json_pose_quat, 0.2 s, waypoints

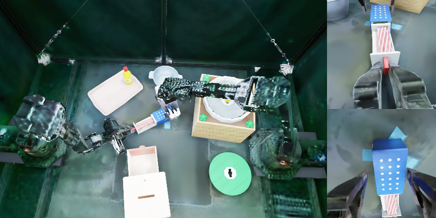R 155 -22 46, 0 1 -100, -87 -49 0, 62. L 70 117 21, 48 -81 -34, -86 -51 0, 7. Camera -232 -27 927, 41 2 -91, 5 -100 1
{"right": {"position": [0.155, -0.022, 0.046], "rotation": [0.003, -0.863, 0.506, 0.003], "gripper": 0.062}, "left": {"position": [0.070, 0.117, 0.021], "rotation": [0.285, 0.711, -0.405, 0.499], "gripper": 0.007}}

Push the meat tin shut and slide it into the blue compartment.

{"right": {"position": [0.154, -0.024, 0.032], "rotation": [-0.003, -0.864, 0.504, 0.002], "gripper": 0.063}, "left": {"rotation": [0.282, 0.710, -0.407, 0.500], "gripper": 0.000}}
